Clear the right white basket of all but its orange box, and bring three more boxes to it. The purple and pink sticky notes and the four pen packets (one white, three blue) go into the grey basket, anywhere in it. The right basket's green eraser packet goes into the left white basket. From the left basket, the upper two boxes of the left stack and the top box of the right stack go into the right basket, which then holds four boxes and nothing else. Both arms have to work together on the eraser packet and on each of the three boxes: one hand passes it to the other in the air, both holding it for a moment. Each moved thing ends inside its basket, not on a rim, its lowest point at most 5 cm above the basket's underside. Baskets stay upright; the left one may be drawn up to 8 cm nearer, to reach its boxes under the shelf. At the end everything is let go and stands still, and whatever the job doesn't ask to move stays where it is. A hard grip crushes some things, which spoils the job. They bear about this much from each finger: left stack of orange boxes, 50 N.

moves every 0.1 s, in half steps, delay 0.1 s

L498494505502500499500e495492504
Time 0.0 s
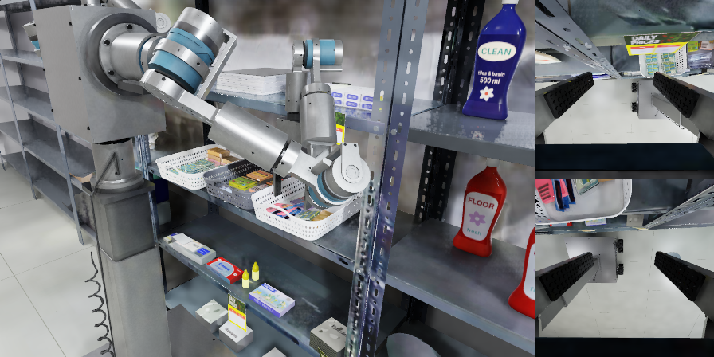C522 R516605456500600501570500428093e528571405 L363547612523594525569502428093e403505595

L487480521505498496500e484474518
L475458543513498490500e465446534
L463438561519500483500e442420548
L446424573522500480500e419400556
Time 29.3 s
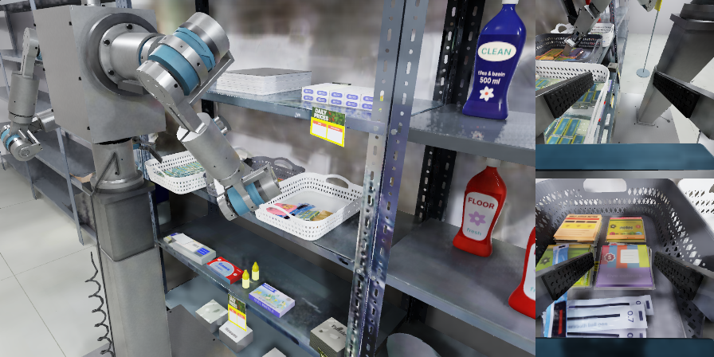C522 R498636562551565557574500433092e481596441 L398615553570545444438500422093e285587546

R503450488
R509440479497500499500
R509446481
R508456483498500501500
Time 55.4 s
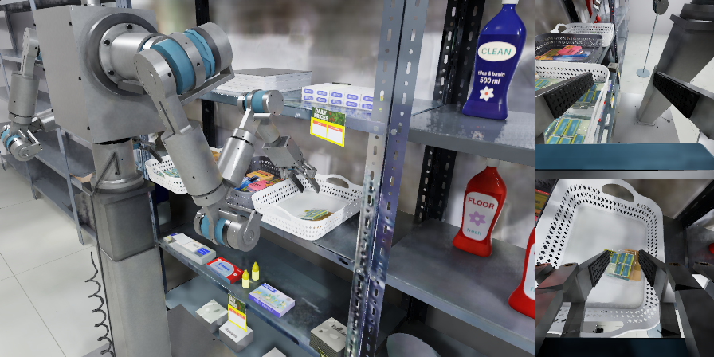C522 R534615507550579536579476443048e471600424 L398615553570545444438500422093e285587546

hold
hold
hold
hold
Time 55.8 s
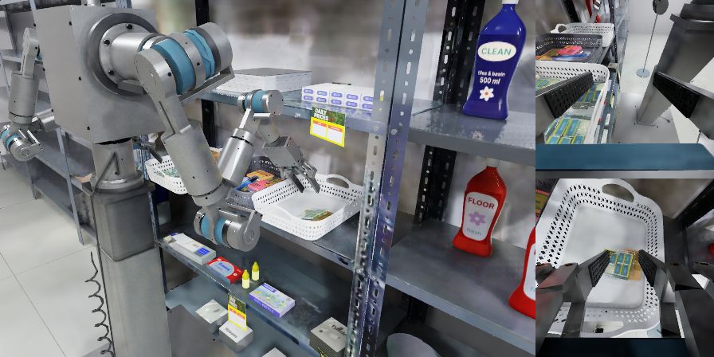C522 R534615507550579536579476443048e471600423 L398615553570545444438500422093e285587546

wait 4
R500512500501502497532
R503522501503506497532
R502528499503508497521
R502522499500506496505
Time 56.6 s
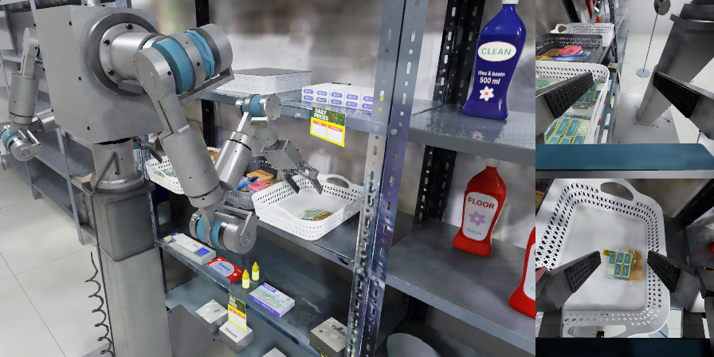C522 R535618508552577536577476441077e468600421 L398615553570545444438500422093e285587546

R502524499500504496500
R503524501503504497500
R502524499501506497500
R502520499501506497500
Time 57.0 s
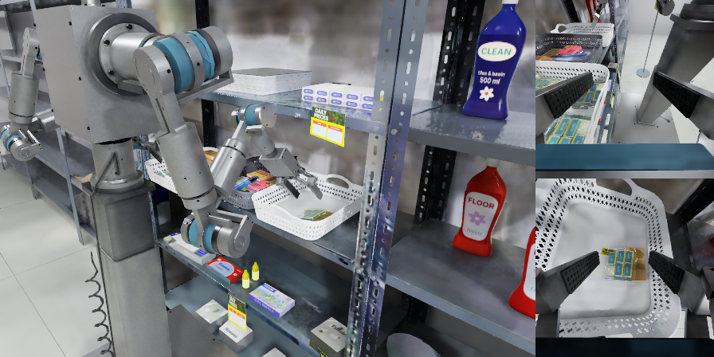C522 R535623508556575535574474438079e465601417 L398615553570545444438500422093e285587546

R501518502
R501518502501504497500
R502514499
R502512499501502497500
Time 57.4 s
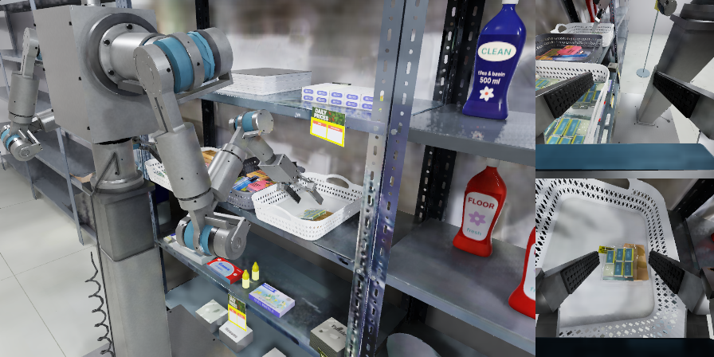C522 R536627508558574533571473435079e463601415 L398615553570545444438500422093e285587546

R503512501501504497500
R500508500
R500506500
R500508500502502499500
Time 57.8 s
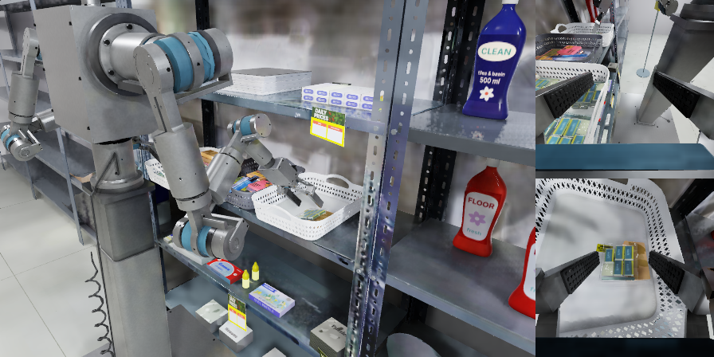C522 R536629508560573532569472434079e462601414 L398615553570545444438500422093e285587546

R500508500
R500508500
R503508501499502498500
R500506500
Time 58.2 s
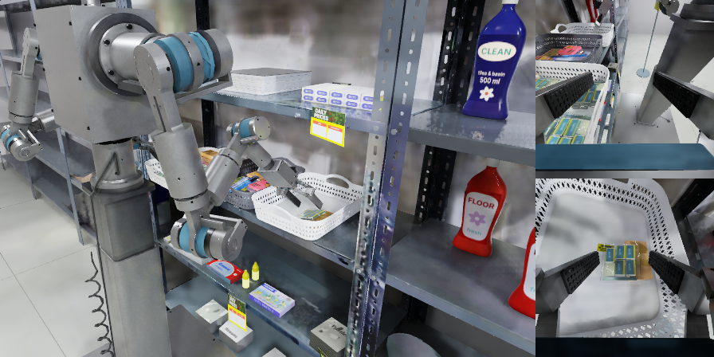C522 R536630508561573532569473433079e461601413 L398615553570545444438500422093e285587546

R500506500
R500506500502502499500
R500504500
R500504500
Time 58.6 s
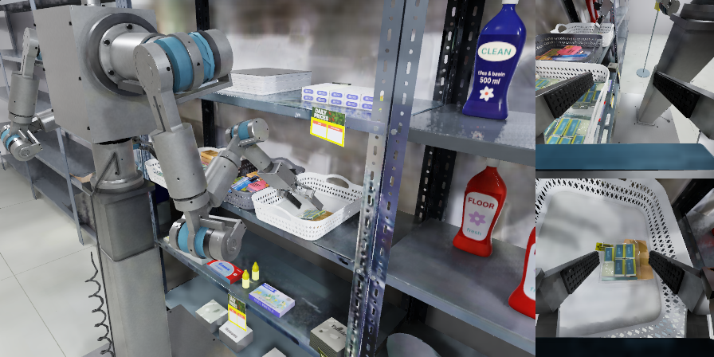C522 R536631508562572532568472432079e460601412 L398615553570545444438500422093e285587546

R502506499
R502506499501502497500
R500504500e487500501
R500504500
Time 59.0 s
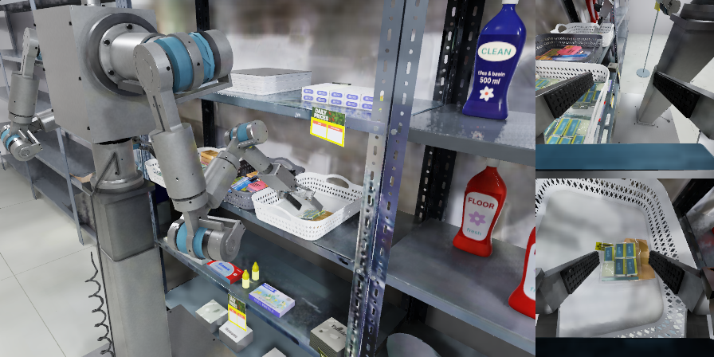C522 R536632508563571532567472431079e460601412 L398615553570545444438500422093e285587546

R499506503
R500506500
R500504500500502500500
hold
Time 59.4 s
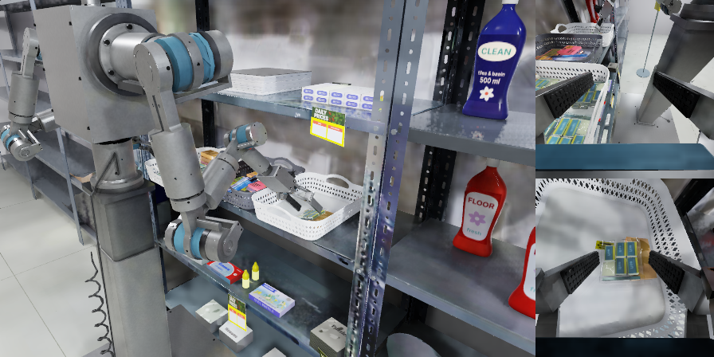C522 R537634508563571531566472431079e458601412 L398615553570545444438500422093e285587546

hold
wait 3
R500502500
R498504501
R496504502500498500500
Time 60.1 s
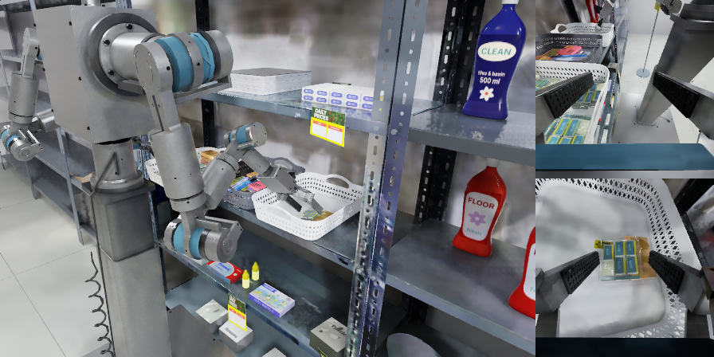C522 R537634508563571531566472430079e458601412 L398615553570545444438500422093e285587546

R497504503500496500500
R498504501
R498504501502498499500
R496504502502496499500
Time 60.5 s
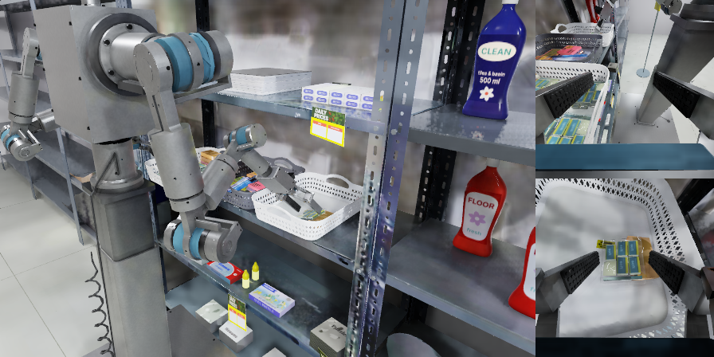C522 R536635509563571532567472431079e458601411 L398615553570545444438500422093e285587546

R498504501
R500504500
R500506500
R500506500
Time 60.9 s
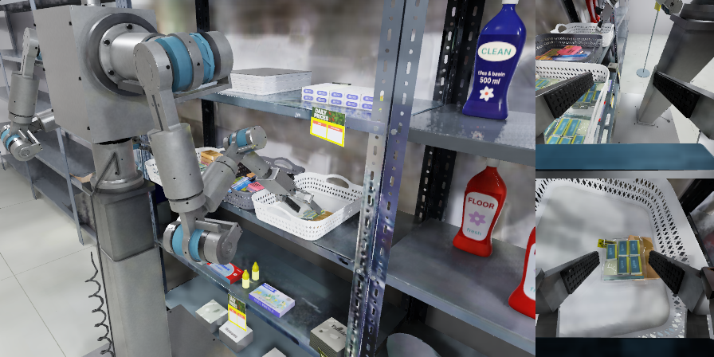C522 R536635509562570534568472432079e458601409 L398615553570545444438500422093e285587546

R500506500
hold
R499502498
R497504499
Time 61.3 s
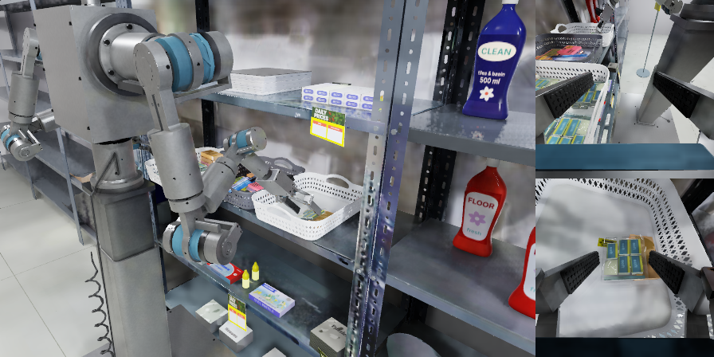C522 R536636509562571534568472432079e458601409 L398615553570545444438500422093e285587546

R500506500e491500504
R500506500
R499504498
R500502500
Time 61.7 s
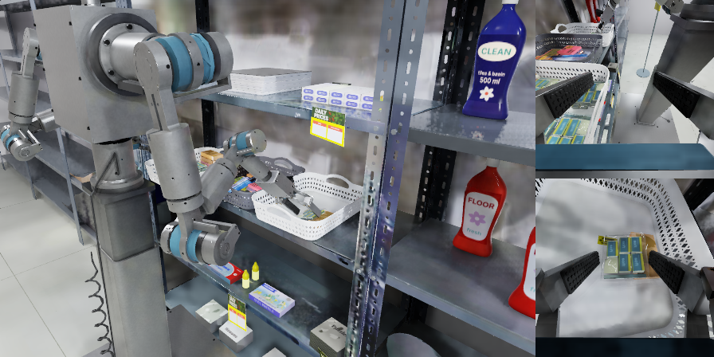C522 R536637509562571534568472432079e457601408 L398615553570545444438500422093e285587546

R500504500
R500506500
R500506500
R500500500
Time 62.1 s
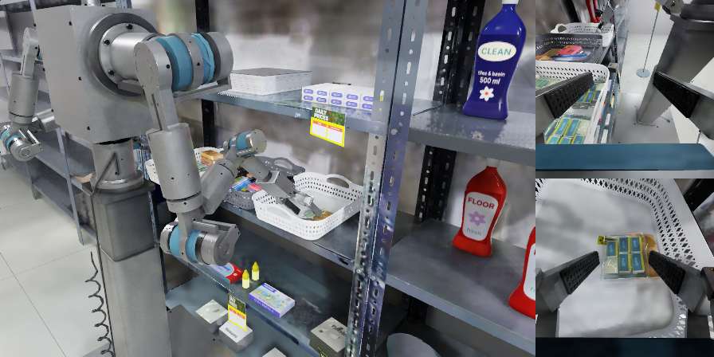C522 R536637509563570534568472432080e457601408 L398615553570545444438500422093e285587546

R500500500
hold
hold
R500500500500500500468
R501498502500500500468
